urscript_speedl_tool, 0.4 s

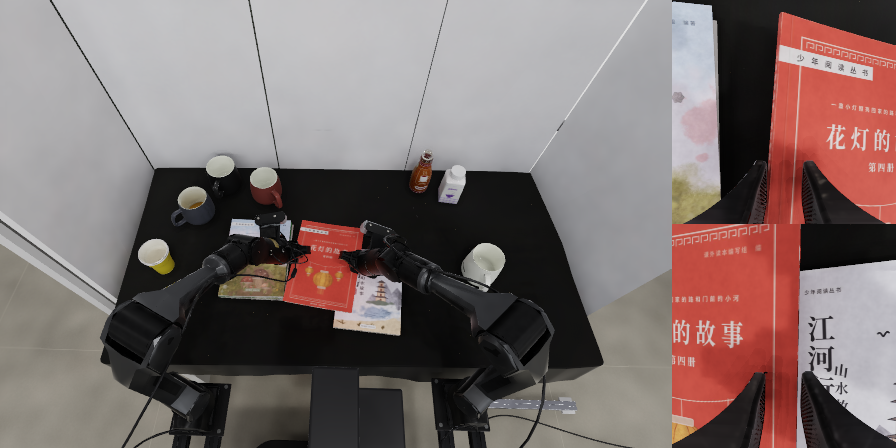R 64 879 421, -29 87 39, 92 37 -14, 19. L -92 875 449, 38 84 39, 93 -36 -11, 20. Camera 970, 1 85 52, 100 -1 0

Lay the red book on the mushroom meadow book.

speedl(in_tool([-0.004, -0.120, 0.061, 0.02, -0.05, -0.07]), a=5) # right
rq_move(209) # right
speedl(in_tool([0.020, -0.124, -0.035, 0.03, -0.02, -0.07]), a=5) # left
rq_move(207) # left
